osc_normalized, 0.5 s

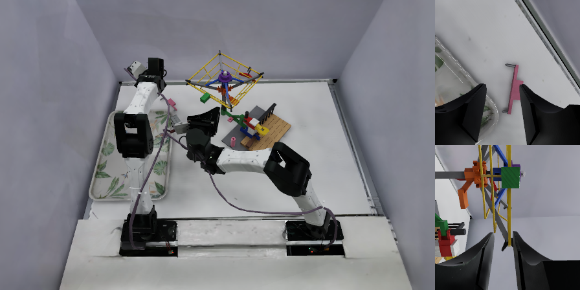R 374 58 252, 99 -16 0, 0 1 100, 24. L 594 338 126, 60 46 -65, 75 -60 28, 43. Camera -173 54 959, 50 0 -87, -1 -100 0

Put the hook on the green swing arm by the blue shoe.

[0.007, 0.001, -0.004, 0.000, 0.000, 0.000, 0.41, -0.001, -0.001, 0.003, 0.000, 0.000, 0.000, -0.07]
